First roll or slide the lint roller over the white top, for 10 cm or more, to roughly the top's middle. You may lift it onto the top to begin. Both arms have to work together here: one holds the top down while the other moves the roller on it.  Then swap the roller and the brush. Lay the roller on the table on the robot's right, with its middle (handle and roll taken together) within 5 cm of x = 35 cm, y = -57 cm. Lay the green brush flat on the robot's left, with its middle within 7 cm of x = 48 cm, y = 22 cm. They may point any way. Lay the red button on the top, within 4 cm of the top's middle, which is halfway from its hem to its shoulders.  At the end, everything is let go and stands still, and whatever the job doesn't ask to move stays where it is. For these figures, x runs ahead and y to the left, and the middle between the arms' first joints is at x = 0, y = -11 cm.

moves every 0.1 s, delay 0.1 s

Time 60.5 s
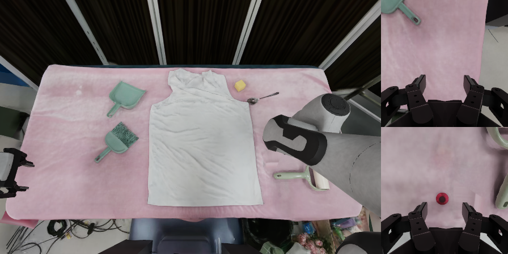C569 R590696312500600502504502400055e564556228 L374665272499600499502499400060e425546181

R497499502497502500500
R498498501498502500500
R498498500
R498498500
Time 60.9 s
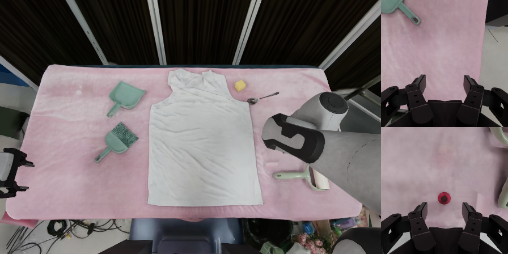C569 R589696313500600502503502400055e564556229 L374665272499600499502499400060e425546181

R498498500
hold
hold
R503500499
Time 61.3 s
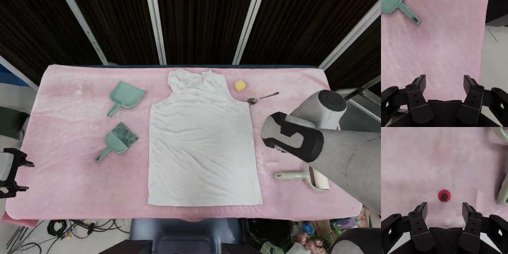C569 R588696313499600501502501400055e564556229 L374665272499600499502499400060e425546181

R503500498
R502500499
hold
hold
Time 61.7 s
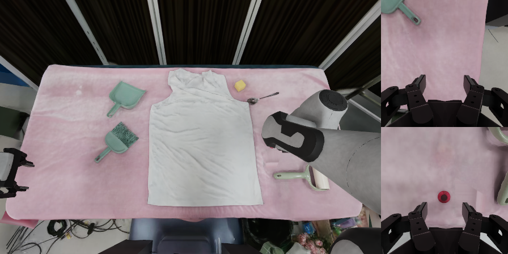C569 R589696313500600500501500400055e563556230 L374665272499600499502499400060e425546181

R500510500
R501520500
R501527501
R501530504
R501527506
R499519507
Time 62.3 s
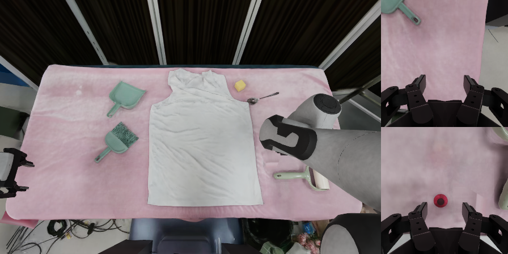C569 R589702311501600498501498400055e563559233 L374665272499600499502499400060e425546181

R499515508
R499512508503499501500
R499511507503499501500
R500511507503499502500
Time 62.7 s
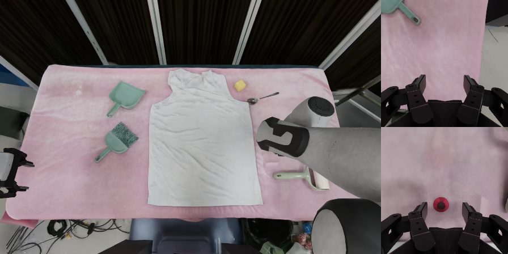C569 R589707311501600498501498400055e563561237 L374665272499600499502499400060e425546181

R500512506503499502500
R500512506503499502500
R501510506503499501500
R500507506503499501500
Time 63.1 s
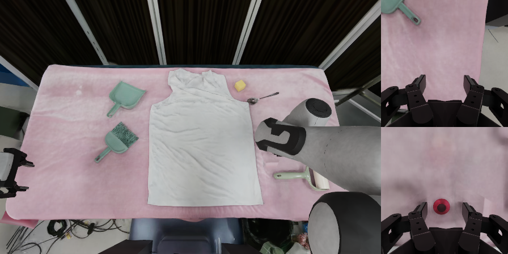C569 R589709312501600498501498400055e563563239 L374665272499600499502499400060e425546181

R500504506503499501500
R500502506503499502500
R500501506503499502500
R500501504503499501500
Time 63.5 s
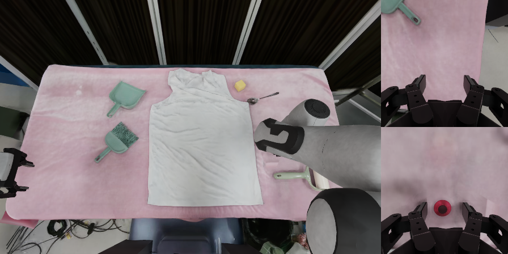C569 R589711312501600498501498400055e564563240 L374665272499600499502499400060e425546181

R501501502
hold
hold
hold
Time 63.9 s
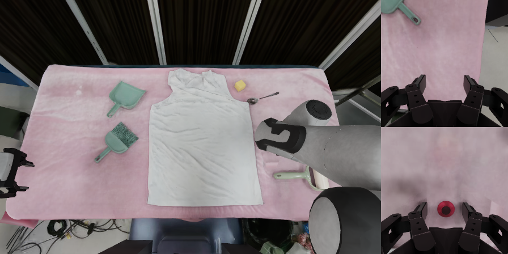C569 R589711313500600500502500400055e565564240 L374665272499600499501499400060e425546181

hold
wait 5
R500499499500501500460
R500498500500501500460
R500499499500501500460
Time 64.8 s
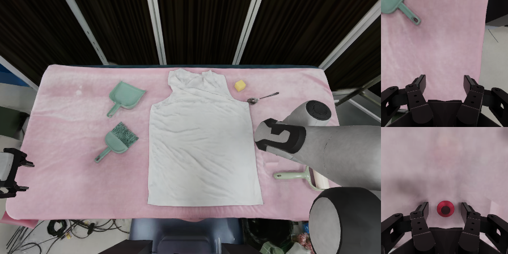C569 R589711313500600501502501400047e565564240 L374665272499600499501499400060e425546181

R499501500499500500460
R499502500499500500469
R499503500499500500474
R499503500499500500474
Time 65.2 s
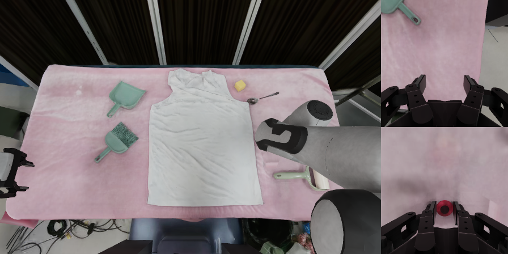C569 R589710313500600501501501400026e565563239 L374665272499600499501499400060e425546181

R499503500499500500474
R499503500
R499503500
R499503500
R499503500
R499503500
R499503500
R499503500
R499503500
R499503500
R499503500
R499503500
R499503500
R499503500
R499503500
R499503500
R499503500
R499503500
R498488501
R497474501
R488464503
R481454505
R471455506
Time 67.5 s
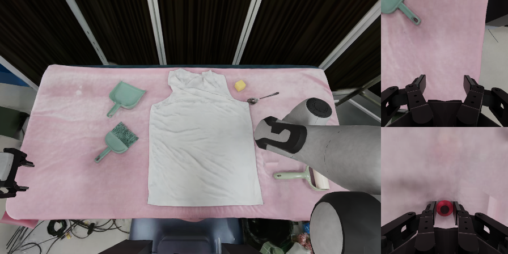C569 R587708314499600500502500400026e564562238 L374665272499600499501499400060e425546181

R464461506
R460471505
R459480504
R459485504
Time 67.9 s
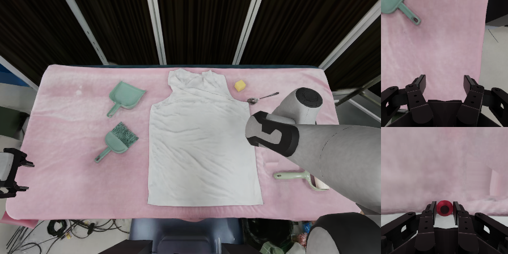C569 R575700317499600500502500400026e560559234 L374665272499600499501499400060e425546181

R459486505
R459486507
R459486509
R459487510
